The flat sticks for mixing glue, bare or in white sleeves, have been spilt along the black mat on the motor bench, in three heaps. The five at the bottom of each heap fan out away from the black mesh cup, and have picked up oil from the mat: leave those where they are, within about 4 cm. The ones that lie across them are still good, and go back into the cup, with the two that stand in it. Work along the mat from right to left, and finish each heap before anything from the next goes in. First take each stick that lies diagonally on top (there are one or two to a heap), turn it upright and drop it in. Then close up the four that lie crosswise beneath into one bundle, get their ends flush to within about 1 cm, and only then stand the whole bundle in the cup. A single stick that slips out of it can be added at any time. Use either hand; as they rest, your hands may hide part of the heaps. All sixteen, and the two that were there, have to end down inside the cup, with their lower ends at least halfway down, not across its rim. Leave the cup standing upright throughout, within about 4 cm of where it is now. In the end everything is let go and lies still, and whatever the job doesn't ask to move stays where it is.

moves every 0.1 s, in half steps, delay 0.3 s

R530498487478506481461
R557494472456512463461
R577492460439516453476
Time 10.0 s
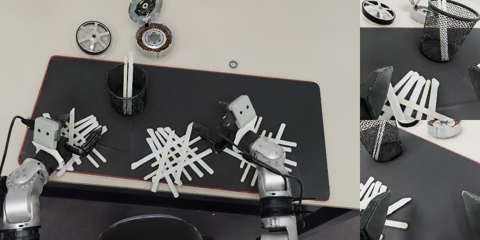C565 R527701349434530569574510567083e558682273 L462696341550526583586478455083e446685257

R578494454433518452495
R582496451429520450500
R586500447427522450500
R584508447429522452500
R584516447433524454500
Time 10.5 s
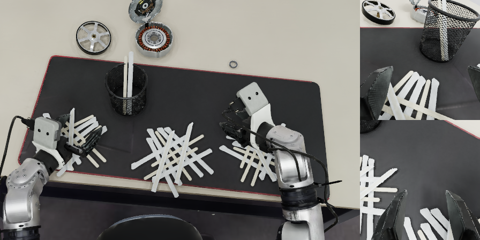C565 R542697343459573554583506556045e566671278 L462696341550526583586478455083e446685257

R569532455448518464500
R556542466461516473500
R534532480479510486500
R523510496493508491500
R512500501
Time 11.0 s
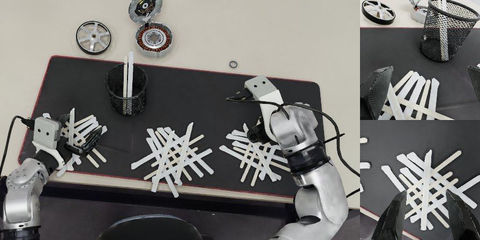C565 R556700334489597520589501545045e568656288 L462696341550526583586478455083e446685257

R510496503
R508494505
R508494505
R506494505
R504496504
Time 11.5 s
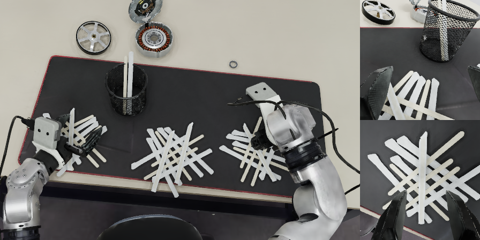C565 R558702333492598516590500543045e567656288 L462696341550526583586478455083e446685257

hold
hold
hold
hold
R496506500502498502477
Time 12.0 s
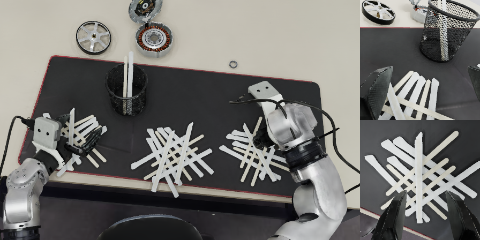C565 R559701333493598517591499542045e567655288 L462696341550526583586478455083e446685257

R494510499502498500477
R492514499500498500488
R492516501
R494518499
R496520500
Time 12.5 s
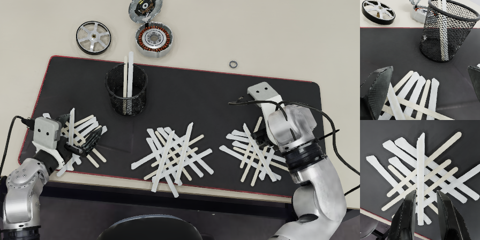C565 R557702334492598517590500543023e567657288 L462696341550526583586478455083e446685257

R496518498
R496518498
R496514498
R496514500
R500516498
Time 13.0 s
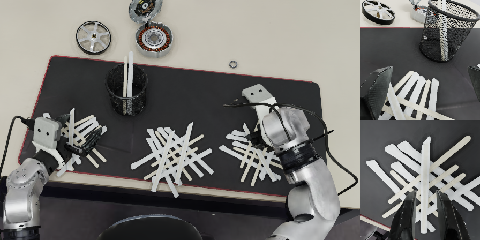C565 R556706334492598517590500543023e566659289 L462696341550526583586478455083e446685257

R500520498
R502520498
R500518498e502500498
R502516498e504496498
R495516493
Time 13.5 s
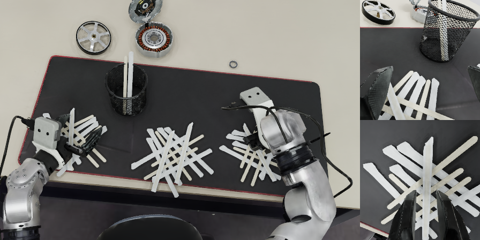C565 R555709334492598517590500543023e565661288 L462696341550526583586478455083e446685257

R496512496
R500500500
R500500500500500500500
hold
R498502496
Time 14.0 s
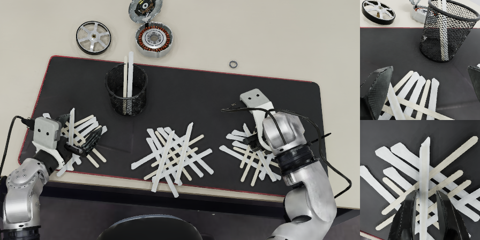C565 R556710334493598518590498543023e565661288 L462696341550526583586478455083e446685257

R498506496498500502484
R498510496498500502484
R498508496498500502493
R499508494
R497476494
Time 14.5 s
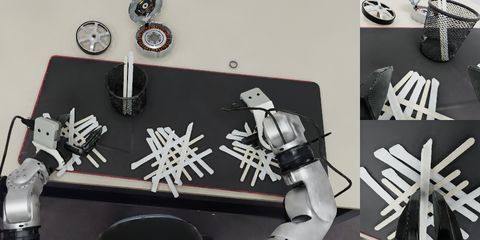C565 R557710335494598519591498542007e565660288 L462696341550526583586478455083e446685257

R497446494
R497454494
R497482494
R497502494
hold
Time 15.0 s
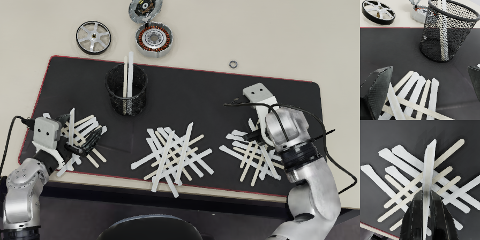C565 R557703335494598519591497542007e566658289 L462696341550526583586478455083e446685257

hold
hold
R479484506511500507500
R460466514523498515500
R443452522532498522500
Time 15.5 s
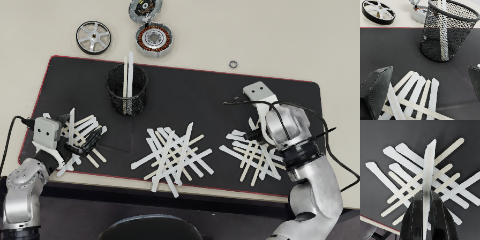C565 R556704334493598518591498542007e566657289 L462696341550526583586478455083e446685257

R433448523531496526500
R431448523533498526500
R431446523535496526500
R427442524537496528500
R429436526539496528500
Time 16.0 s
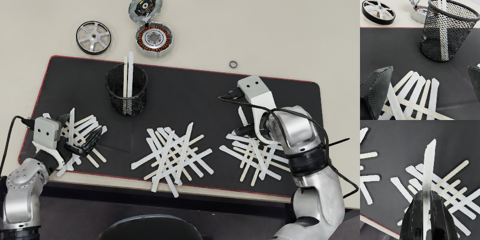C565 R547695339482591537590501543007e567659287 L462696341550526583586478455083e446685257

R427434526539498528500
R429434526541498529500e491522495
R428434528543498529500e499514492
R427436526541498529500
R417436525541496531500
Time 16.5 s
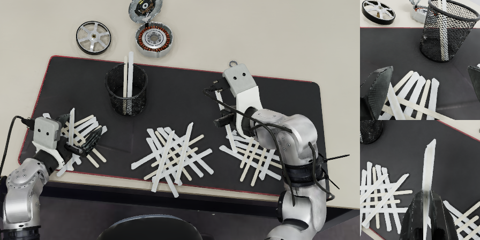C565 R531683344463571560588506546007e563666287 L462696341550526583586478455083e446685257

R421436525541496531500
R428436528543498529500
R428434528543500527500
R426434528543500527500
R422432528545500527500
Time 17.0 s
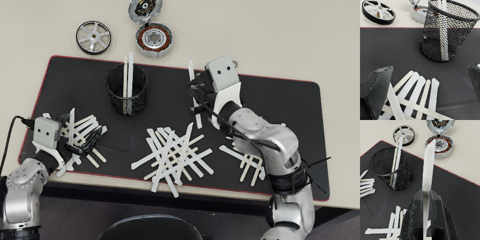C565 R514669351449540576585511551007e558671287 L462696341550526583586478455083e446685257

R420444533540500525500
R417458537534500520500
R421484540521500510500
R423504540512500503500
R436528529
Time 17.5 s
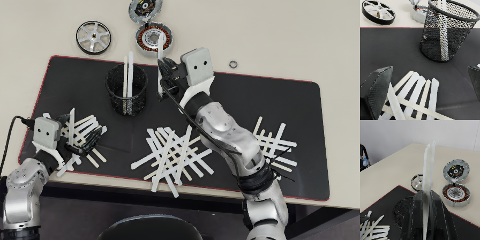C565 R497656358444506583583513555007e548675290 L462696341550526583586478455083e446685257

R449542521
R469560505
R481570492
R488574483
R488568481
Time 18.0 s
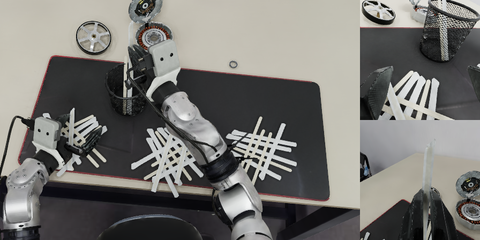C565 R485663364445503584583513554007e538675291 L462696341550526583586478455083e446685257

R488556481
R488548483
R485526486504496500520
R485508488504496500520
R487496491502496502512
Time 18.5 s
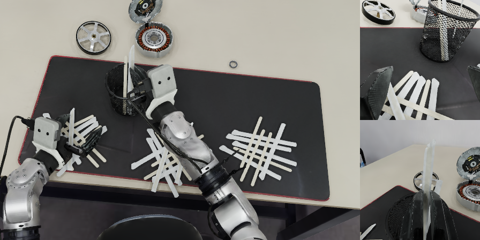C565 R486680362446503584584512553007e538680287 L462696341550526583586478455083e446685257

R485496490
R485496490
R487496491
R489496493
R494496495
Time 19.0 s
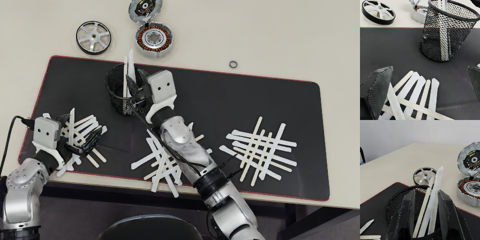C565 R485681362446502584583512554026e537681286 L462696341550526583586478455083e446685257

R496498498
hold
hold
hold
R519490474500500498500
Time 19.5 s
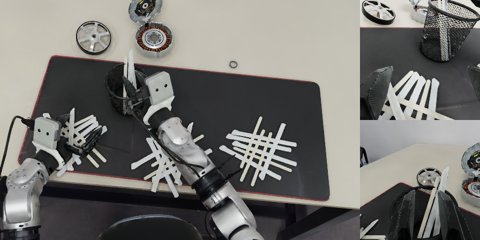C565 R484681361445501583583512555026e538682284 L462696341550526583586478455083e446685257

R538482448
R551482435504486484540
R555484440505474472540
R562502451505460452540
R565516459505450440523
R576524466506448430510
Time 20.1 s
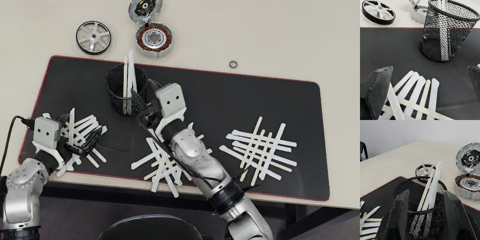C565 R493679352441505580580501560059e549681280 L462696341550526583586478455083e446685257

R578526468508446430500
R582528469508446428500
R587530475510446427500
R591530476510448425500
R595532476510448425500
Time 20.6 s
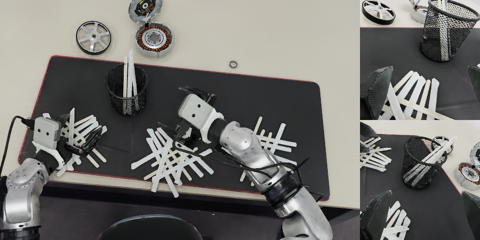C565 R508684342423538551539465585081e567668280 L462696341550526583586478455083e446685257

R599532477510450425500
R601530477512450425500
R603530477513450423500
R603528477513448423500
R605526479513450423500
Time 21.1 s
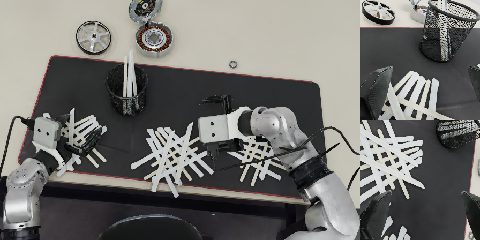C565 R526691335440576524475453585081e572656282 L462696341550526583586478455083e446685257

R607524480513450423500
R603524479512452425500
R597526481512452429500
R574532486510464445500
R557538494508476461500
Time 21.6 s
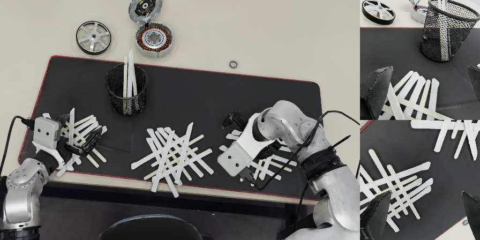C565 R546698329483597515421478558081e573651282 L462696341550526583586478455083e446685257

R536526500506492479500
R522508504505500491500
R511496507
R511494507502506500500
R511494507502506502500
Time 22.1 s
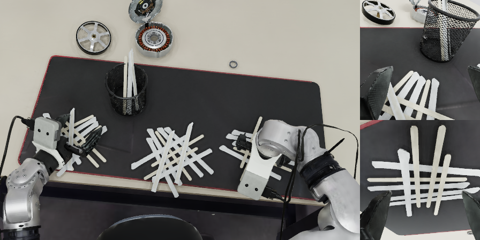C565 R556705326508598518407500538081e574651281 L462696341550526583586478455083e446685257

R509494507502506502500
R507494507504506500500
R506494505
R506498503
hold
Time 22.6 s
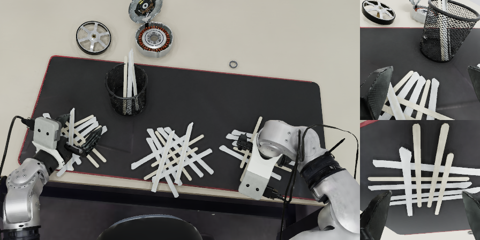C565 R556705326507598519408500539081e574651281 L462696341550526583586478455083e446685257

hold
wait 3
R501502506500498500490
R503502510500496500490
R504504515500494500494
R502506514498492500500
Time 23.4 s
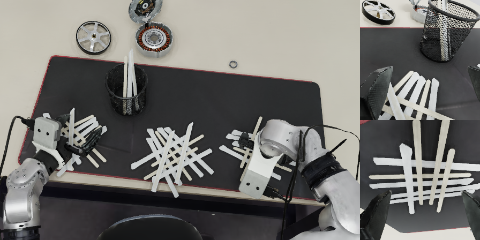C565 R557704327508598519408499540078e574651281 L462696341550526583586478455083e446685257

R502508514498492500500
R504508515498492500500
R503506510
R500508504
R498514502
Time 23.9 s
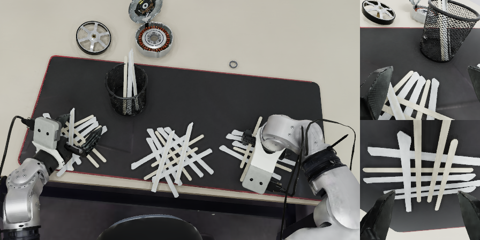C565 R558705330506598520407499536072e573651283 L462696341550526583586478455083e446685257

R496518502
R496520500
R498520498
R498520500
R498516500
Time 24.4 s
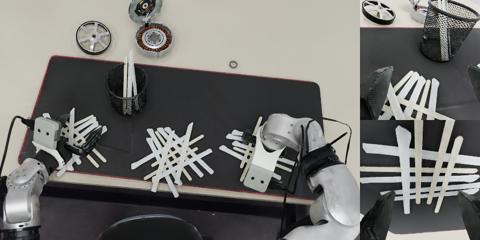C565 R559708331506598519406499535072e572652284 L462696341550526583586478455083e446685257

R496512500
R496512500
R496512500
R498514500
R498512498
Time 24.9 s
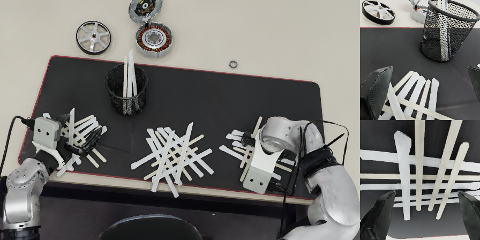C565 R559710331506598520406499535072e571653284 L462696341550526583586478455083e446685257

R496514498
R500500500
hold
hold
R496502500
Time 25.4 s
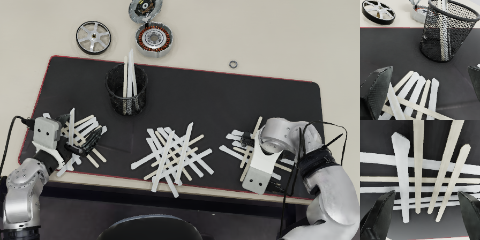C565 R559711331506598520406499535072e571654284 L462696341550526583586478455083e446685257

R496502500500500500460
R496502500500500500460
R500502498500500500466
R500502496500500500485
R498502498500498500494
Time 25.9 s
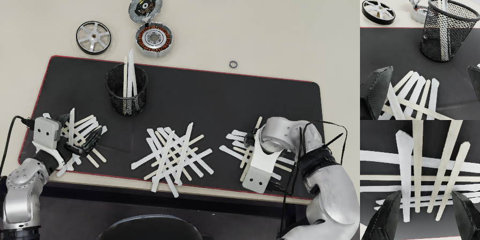C565 R559711332506598520406498535039e571654284 L462696341550526583586478455083e446685257

hold
hold
hold
R496496500
R494490499
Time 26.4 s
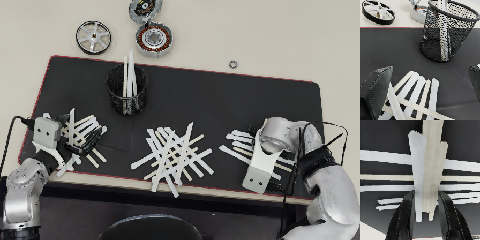C565 R559711331507598520406499535026e571654284 L462696341550526583586478455083e446685257

R474492501
R453494505
R463494508
R483494506
R498496504502502502512
R498496504502502502513
R498496504502502502508
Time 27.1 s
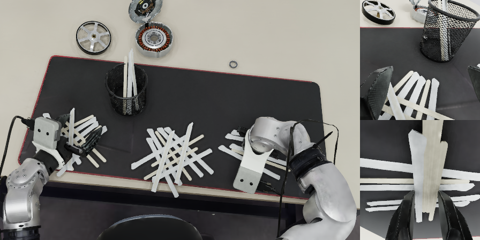C565 R554711331507598520406500534026e570655285 L462696341550526583586478455083e446685257

R500494504
R500494504
R500496504
R500496504
R500486502500502500512
R498478498500502502512
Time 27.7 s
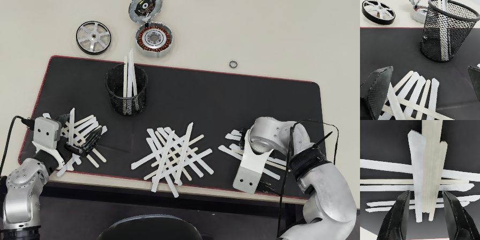C565 R554711331507598519406500534037e570654285 L462696341550526583586478455083e446685257

R487480468498500502507
R476486443
R467492434496498504500
R470492458
R476494465
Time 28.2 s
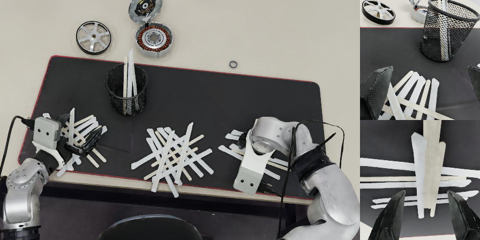C565 R553708326507598518406500535049e572653283 L462696341550526583586478455083e446685257

R482496466
R484498464
R485496470
R489498475498500502500
R490498479
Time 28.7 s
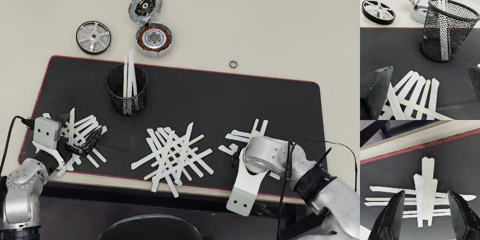C565 R548707317505598517406499535049e576651278 L462696341550526583586478455083e446685257

R492500481
R494500481
R494500483
R494500483
R495500487
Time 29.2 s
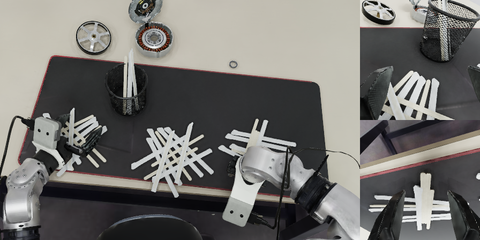C565 R546706313505599516406498535049e577650276 L462696341550526583586478455083e446685257

R499502492
R500502496
R500502496
hold
hold
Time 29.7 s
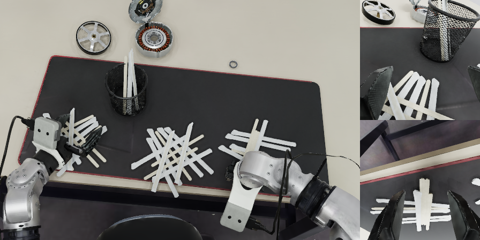C565 R546706311504599517406498535049e577650275 L462696341550526583586478455083e446685257

hold
hold
hold
hold
R500506496498498500494
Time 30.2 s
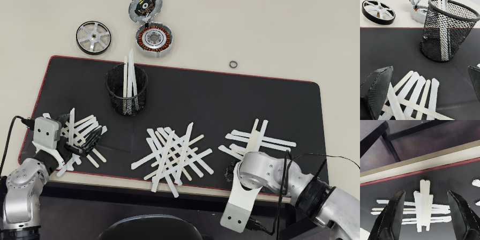C565 R545706311504599516406499535049e577650275 L462696341550526583586478455083e446685257

R499510494498498500494
R499512490
R497514490
R497516494
R500516498
R498518500
R500516502
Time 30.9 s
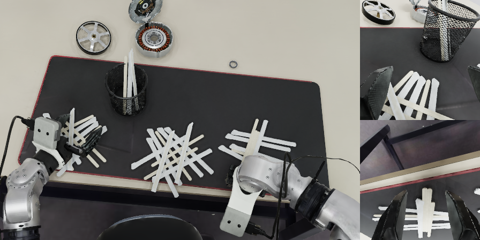C565 R545708308505599514406499535044e577651274 L462696341550526583586478455083e446685257

R500514502
R502512500
R500512500
R500512500
R500500500
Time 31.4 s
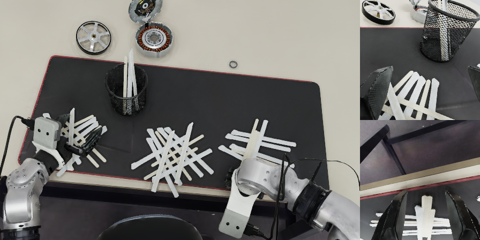C565 R545711308504599514406499534044e577652274 L462696341550526583586478455083e446685257

R500500500
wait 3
R498500502
R498500502502498500500
R496500498
R495500491
R497500492
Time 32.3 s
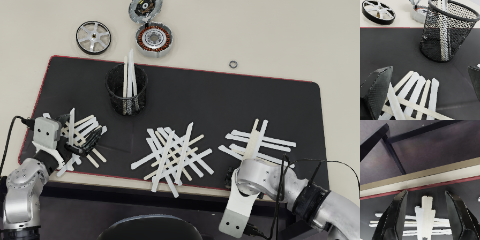C565 R545711309505599515406499534044e577653274 L462696341550526583586478455083e446685257

hold
R502500498500500498462
R502500498500500498462
R502500498500500498477
hold
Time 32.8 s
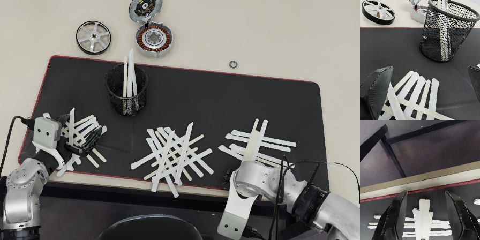C565 R544711308504599515406498534029e577653274 L462696341550526583586478455083e446685257

hold
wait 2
R503502510
R506502519
R509502527
R509502525
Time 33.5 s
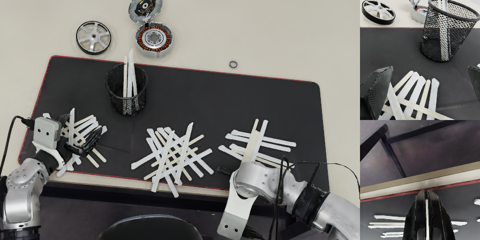C565 R544711308504599516406499533003e577653274 L462696341550526583586478455083e446685257

R507502525
R505502525
R505502527
R505502527
R502502516
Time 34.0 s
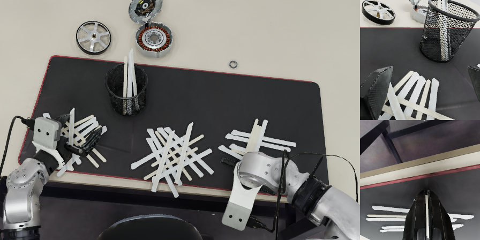C565 R547711314506598517406500533003e576653276 L462696341550526583586478455083e446685257

R499502506
R496492498
R495480493
R501472512500500502540
R506470537504500502540
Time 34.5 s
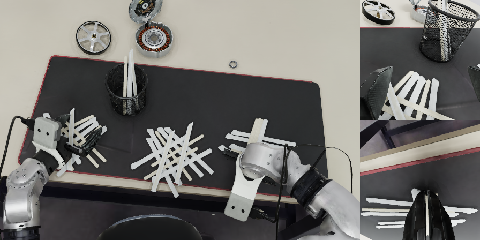C565 R549711317506598517406500533003e575653278 L462696341550526583586478455083e446685257

R506480533504500502531
R500492514502502504512
R494496503
R494496503
R496496504
